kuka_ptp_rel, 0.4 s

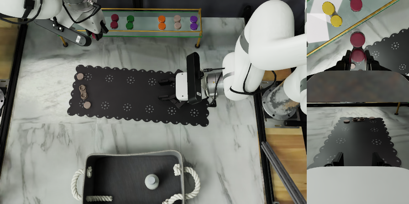R joints -9 15 -16 170 69 180, 40 -103 40, 1 94 -34, 100 -1 0, 51. L joints 27 -4 -51 -1 52 148, 197 127 166, 0 0 -100, -51 -86 0, 27. Camera -340 -81 978, 34 1 -94, 1 -100 -1

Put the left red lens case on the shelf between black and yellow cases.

R: GRIP(51.6)
L: PTP_REL {A1 11.17, A2 -0.82, A3 2.80, A4 0.52, A5 -1.94, A6 -12.91}
L: GRIP(21.6)
